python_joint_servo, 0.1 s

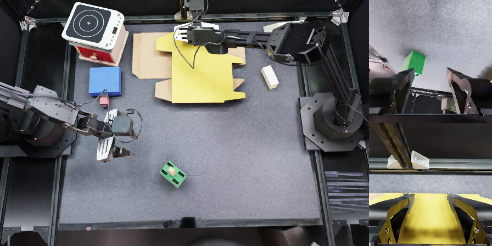R joints -28 37 -9 -45 49 89, 367 -35 22, 62 0 -79, 1 -100 0, 54. L joints -15 -23 60 -7 14 -5, -83 169 100, -19 -61 -77, 98 -10 -17, 52. Camera -285 9 1010, 29 0 -96, -2 -100 -1
right.servo_j([-0.480, 0.640, -0.152, -0.791, 0.852, 1.561])
right.gripper.move(0.054)
left.servo_j([-0.260, -0.403, 1.042, -0.125, 0.243, -0.094])
left.gripper.move(0.052)

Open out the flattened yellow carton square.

right.servo_j([-0.452, 0.611, -0.101, -0.741, 0.866, 1.564])
left.servo_j([-0.260, -0.475, 0.956, -0.052, 0.396, -0.132])
left.gripper.move(0.048)
